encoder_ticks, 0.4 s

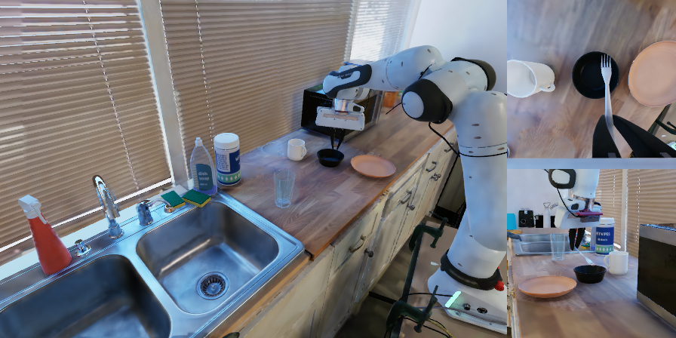R joints -3 24 -37 -95 25 101 74, 523 -311 322, -6 25 -97, -97 -24 0, 14. Camera 200 789 878, 49 -70 -52, -82 -57 -1
2013,2322,1622,971,2328,3202,2890,14

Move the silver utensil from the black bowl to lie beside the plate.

1992,2296,1615,940,2297,3231,2788,0
